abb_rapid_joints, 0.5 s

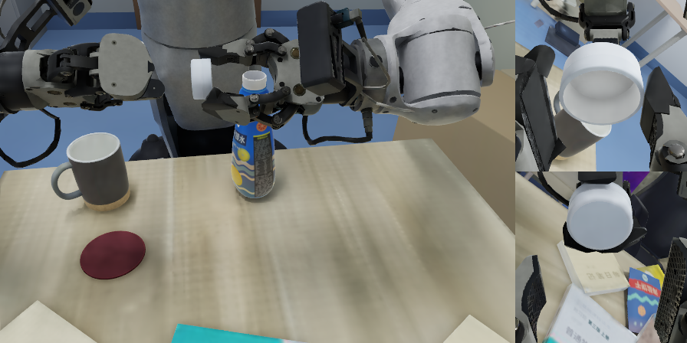R joints -36 -40 21 -90 -91 -22 -48, 390 -23 287, 1 100 0, 70 -1 71, 60. L joints 64 -62 -65 -86 -14 -42 -63, 390 37 285, 1 -100 0, -71 -1 70, 41. Camera 797 45 478, -79 8 -61, 9 100 2
T_ROB_R: MoveAbsJ [-36.3,-40.4,21.1,-90.4,-90.6,-21.9,-47.6], vmax, fine, tool0;
T_ROB_R: g_MoveTo 60.1;
T_ROB_L: MoveAbsJ [63.6,-62.3,-65.2,-86.0,-14.1,-42.3,-62.7], vmax, fine, tool0;
T_ROB_L: g_MoveTo 40.8;

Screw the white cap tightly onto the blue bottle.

T_ROB_R: MoveAbsJ [-36.2,-43.4,20.7,-89.8,-90.8,-21.6,-45.9], vmax, fine, tool0;
T_ROB_R: g_MoveTo 60.0;
T_ROB_L: MoveAbsJ [63.6,-62.4,-65.3,-86.0,-14.1,-42.3,-62.8], vmax, fine, tool0;
T_ROB_L: g_MoveTo 0.0;
